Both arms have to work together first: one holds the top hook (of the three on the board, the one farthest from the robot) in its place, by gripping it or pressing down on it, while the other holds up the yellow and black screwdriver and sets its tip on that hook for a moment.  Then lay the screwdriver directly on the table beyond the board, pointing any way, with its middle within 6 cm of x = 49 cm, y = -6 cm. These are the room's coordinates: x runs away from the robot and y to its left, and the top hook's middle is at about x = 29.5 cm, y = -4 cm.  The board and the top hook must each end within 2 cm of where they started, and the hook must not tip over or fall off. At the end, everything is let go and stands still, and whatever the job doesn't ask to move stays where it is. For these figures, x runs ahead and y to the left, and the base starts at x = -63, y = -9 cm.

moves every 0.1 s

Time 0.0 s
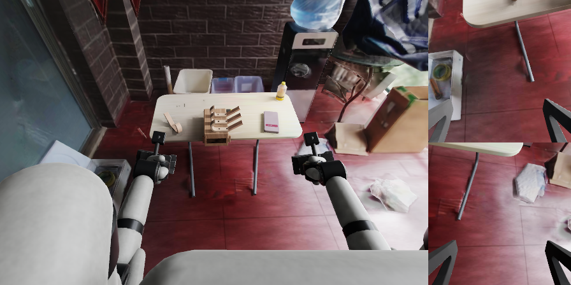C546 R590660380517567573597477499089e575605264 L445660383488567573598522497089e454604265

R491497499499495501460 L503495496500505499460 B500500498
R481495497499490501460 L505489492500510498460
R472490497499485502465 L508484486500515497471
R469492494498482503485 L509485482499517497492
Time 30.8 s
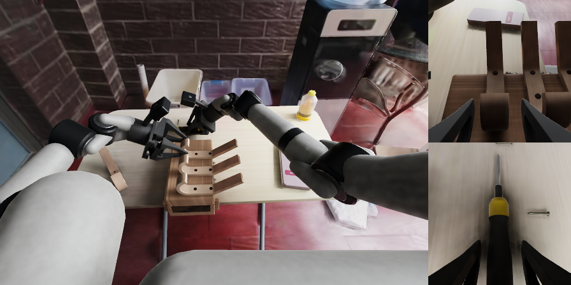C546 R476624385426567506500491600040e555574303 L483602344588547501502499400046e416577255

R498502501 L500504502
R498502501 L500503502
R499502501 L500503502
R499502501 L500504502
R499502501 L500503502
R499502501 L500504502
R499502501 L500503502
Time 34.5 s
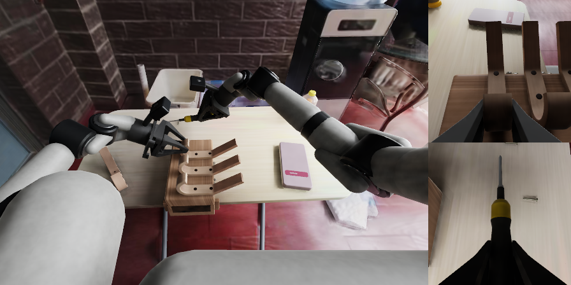C546 R489609383434575502491490599021e567569303 L483602344589547502502499400024e416577255

R527475494500493489490 L500503502
R527474492500493489490 L500503502
R527473489500493489490 L500503502
R526475489500494490490 L499504501
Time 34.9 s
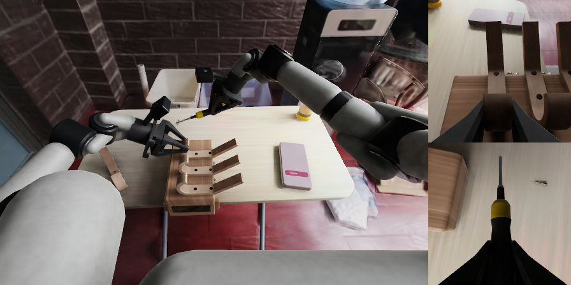C546 R498600380446584496479491597021e574560304 L483602344588547502502499400024e416577255

R526476487500494490490 L499504501
R527477483500493489490 L499504501
R525478483500493489490e521464497 L499503502
R523479480500493489490e521460495 L499503502
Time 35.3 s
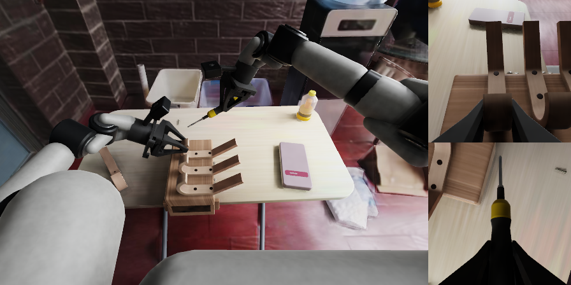C546 R507592372459591491469495595021e581551303 L483602344588547502503499400024e416577255

R522479477501494489490 L500503501
R520481478502494490490 L500503501
R514489486500497493490 L500503501
R509498486499498495490e507477495 L500503501
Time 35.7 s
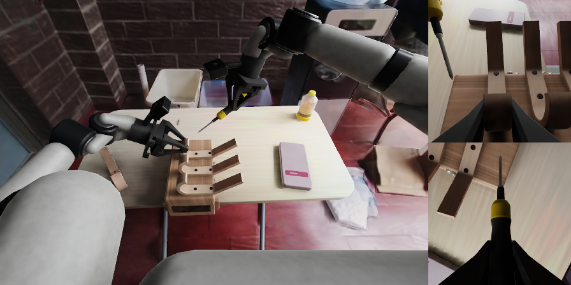C546 R512587365471595490461497592021e587541301 L483602344588547502503499400024e416577255

R506500483499498495490e506475494 L500503501
R507497486501497495490 L499503501
R506494492502498496490 L499503501
R504498491500499496490 L499503501
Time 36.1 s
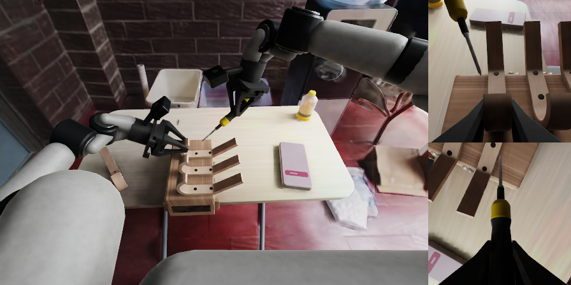C546 R514588360477597489457499590021e589535299 L483602345589546502503499400024e416577255

R503500493e500485497 L499503500
R503499495e500484497 L499503500
R503498498501500499490 L499503500
R503500496 L499502500
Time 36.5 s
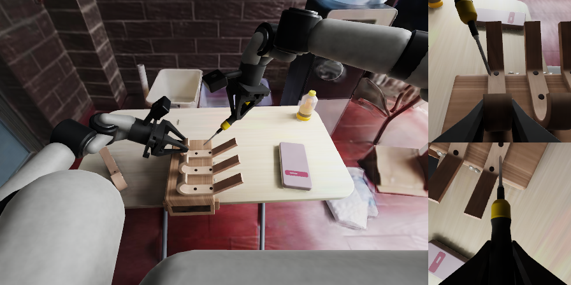C546 R514589358479597489457501590021e588531299 L483602345589546502503499400024e416577255

R501503493 L500502500
R500501495 L500502501
R502500498e500491498 L499502501
R502500499e499491498 L499503500
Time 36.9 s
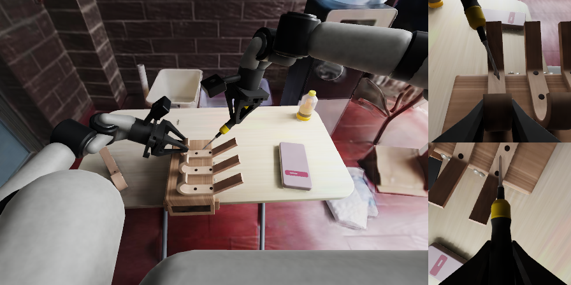C546 R513590355479597488456501590021e589531298 L483602345589546502503499400024e416577255

R503497501 L499503500
R502496502 L499502500
R502497501 L499502500
R502497501 L499502500
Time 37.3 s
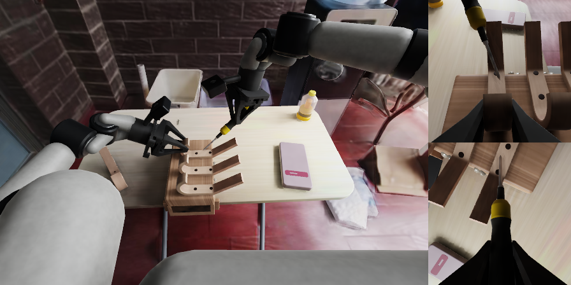C546 R514590355480597488456501590021e589530298 L483602345589546502503499400024e416577255

R502497501 L499502500
R501498501 L499502500
L499502500
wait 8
R500504500
R500509500
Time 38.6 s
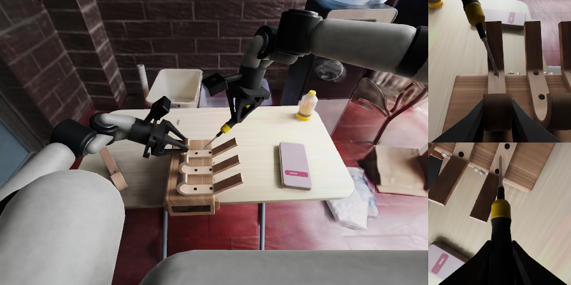C546 R514589356479597489457501590021e589529298 L483602345589546502503499400024e416577255

R500513500
R500515499
R500515498
R500512498
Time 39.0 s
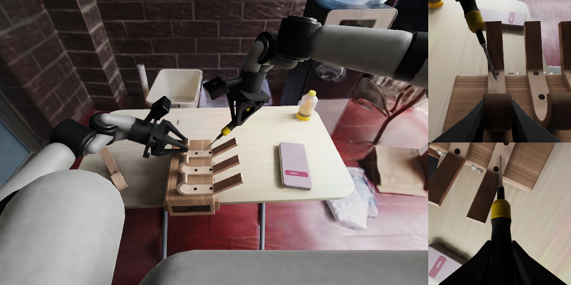C546 R514592356479597489457501590021e589530298 L483602345589546502503499400024e416577255

R500509500
R500509499
R499510498
R499510498
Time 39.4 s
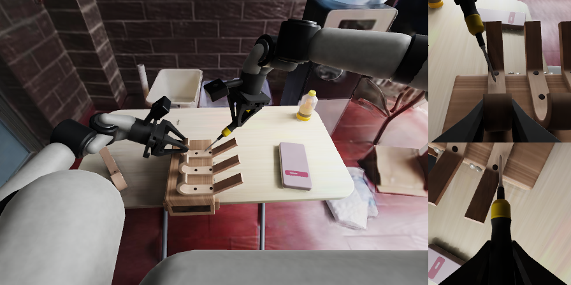C546 R515593356479597489458500591021e589531298 L483602345589546502503499400024e416577255

R499510498
R499512498
R499511498
R500512498
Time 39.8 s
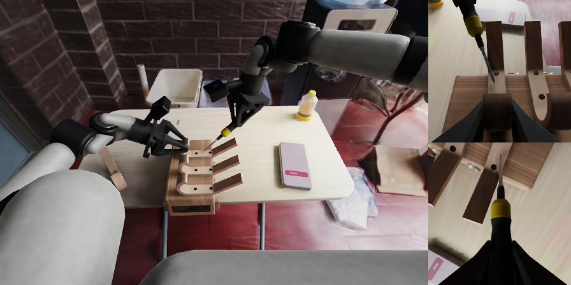C546 R514593357478597490458500591021e589531298 L483602345589546502503499400024e416577255

R500511497
R500511497
R500510497
R500509497
R500509497
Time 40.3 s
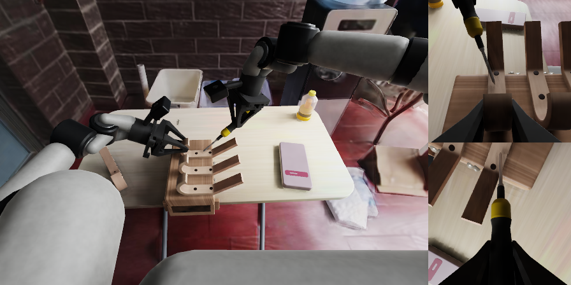C546 R515594357478597490457500591021e589531298 L483602345589546502503499400024e416577255

R500509497
R500500500500500500490
R500500500
hold
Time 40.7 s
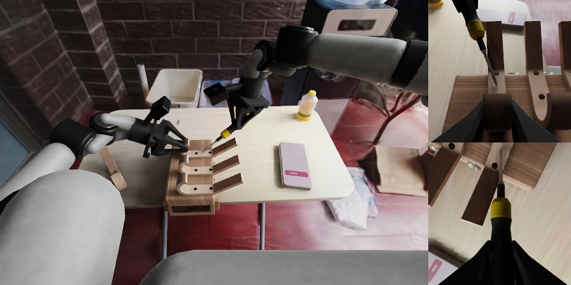C546 R515595356479597490457500590021e589532298 L483602345589546502503499400024e416577255

hold
R500498501
R500498501
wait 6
R500491507500503502490 L500501500500500500523
R499482511500506504490 L500501500500500500523
R498483522499512507490 L501500500500500499517
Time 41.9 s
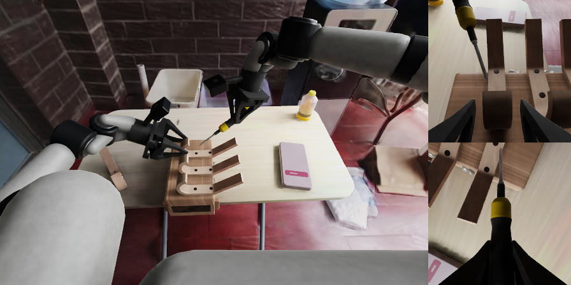C546 R514591360474596491462498592021e589532299 L483603345588547503503499400044e416577255

R498489531499515509490 L502499500
R498499537499517510490
R493510532497515511490
R494511517497509507490
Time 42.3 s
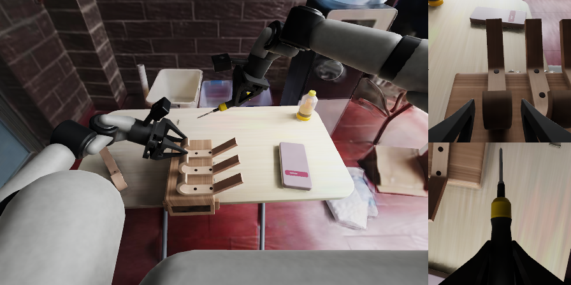C546 R515589374461592498483495598021e586536301 L483603345588547503503499400045e416577255

R494514516498509507490 L496496500
R493518523499513509490 L490494500
R495514518499510507490 L492495500
R496524510497509507490 L489495497
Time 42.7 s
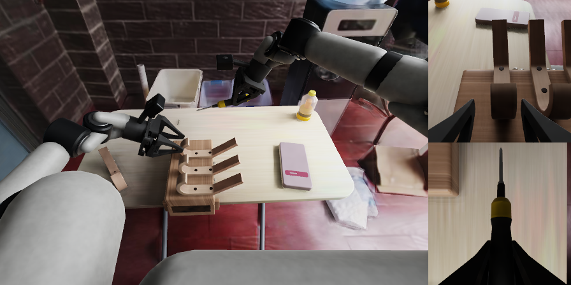C546 R514594382453588505498494600021e583542303 L480601346589546505505500400045e415577254

R494527515498512510490 L485491496
R496520512498510507490 L487494497
R497529505497510507490 L488493496
R493531508498512509490 L484490495
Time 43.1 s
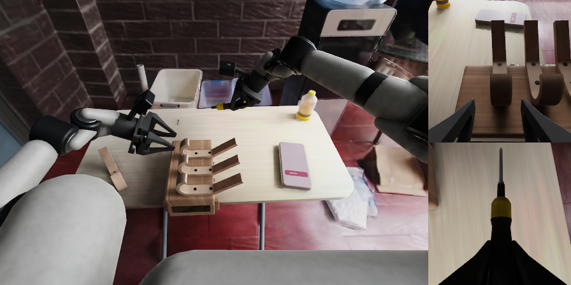C546 R513602388445583513514494599021e582550303 L474597345589546504505500400045e414575253

R494523506499509507490 L487492498e493489499
R496529499497509507490 L491494497e493488500
R496527501498511508490 L491494497
R496522503499509507490 L490495499
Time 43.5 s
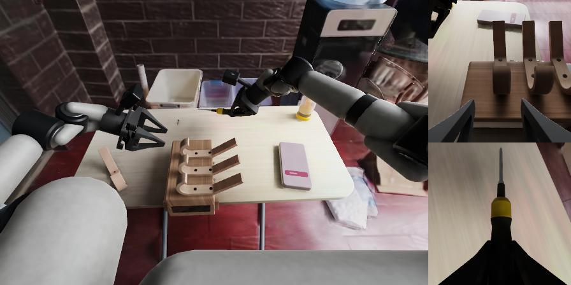C546 R513612390440577521529497596021e582559301 L469594346589546505505500400045e412572253

R495524497498505505490 L493495498
R494519498499503504490 L495496497
R495516500499502503490 L495496497e495490500
R496512500 L497497497e494489500
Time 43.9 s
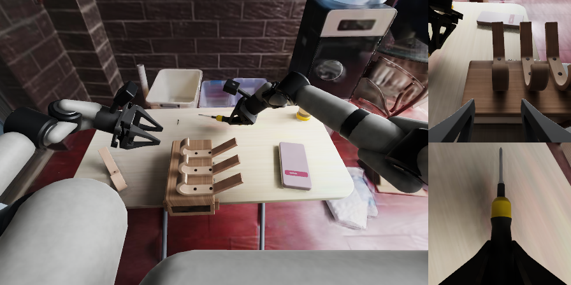C546 R513619389438576522534500594021e581564300 L467592345589546503504499400045e411570252

R496510500500501502490 L497498498
R496509500 L497498500
R497509499 L497498500
R496509499 L498498500
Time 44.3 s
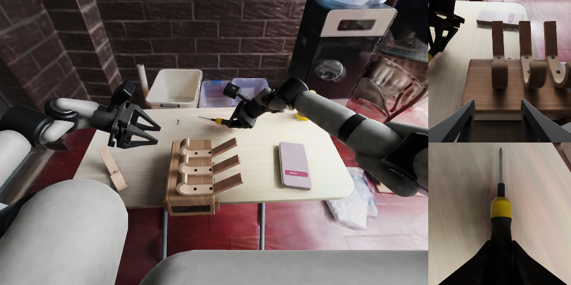C546 R513622389437575523535500594021e580566300 L466592345589546504504499400045e410568252

R497509500 L498498499e496491501
R497508500 L499498499e496490501
R497505500
R497502500
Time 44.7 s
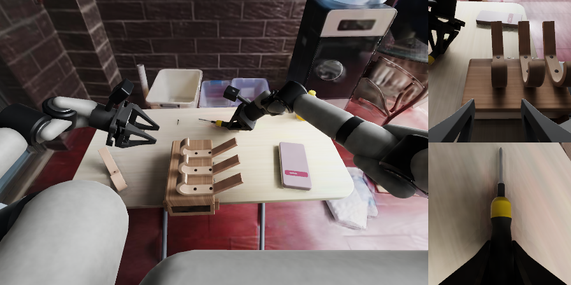C546 R513624389437575523535501594021e580566300 L465591345589546503504500400045e410566252

R497501500
R497501500
R497501500
R497501500
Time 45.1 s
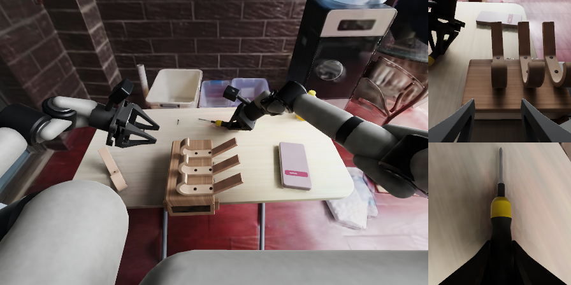C546 R512623389437575523535501594021e580566300 L465591345589546503504500400045e410566252

R498501500
hold
R500502500
R500502500
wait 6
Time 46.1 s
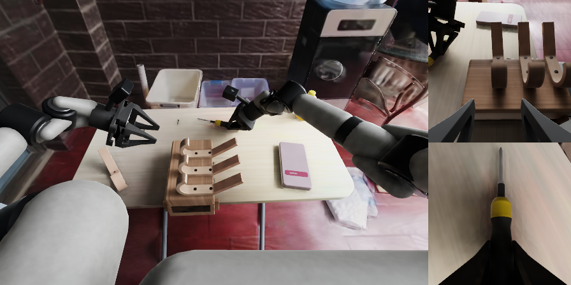C546 R512623389437574523534500594021e579567300 L465591345589546503503500400045e410565252

R500501500500500500522
R500501500500500500522
R500501500500500500519
hold
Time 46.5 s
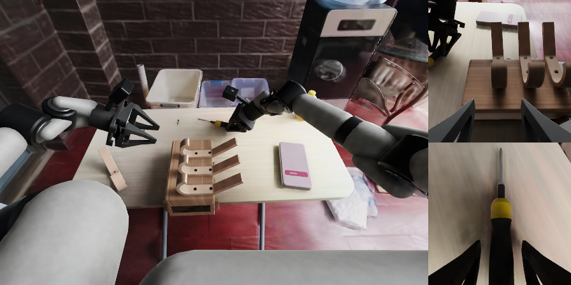C546 R512623389437574523534500594041e580566300 L465591345589546503503500400045e410565252

hold
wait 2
R502491499
R505481498
R511471496
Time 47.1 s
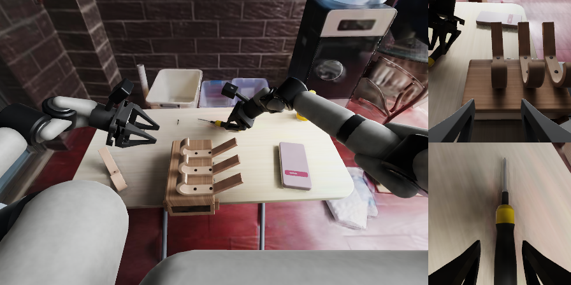C546 R511619388436574523534500594041e581565299 L465591345589546503503500400045e410565252

R518467496
R520470496
R518475495
R514484494
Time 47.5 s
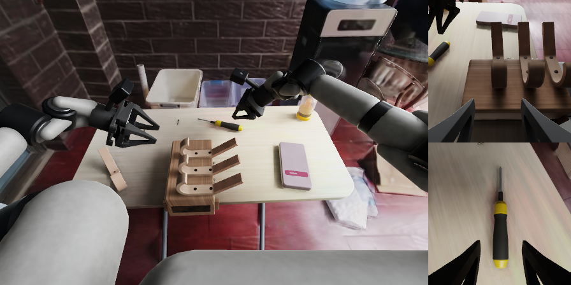C546 R517607387437574524534499594042e588560298 L465591345589546503503500400045e410565252

R511489495
R507495496
R504499498
R502501498
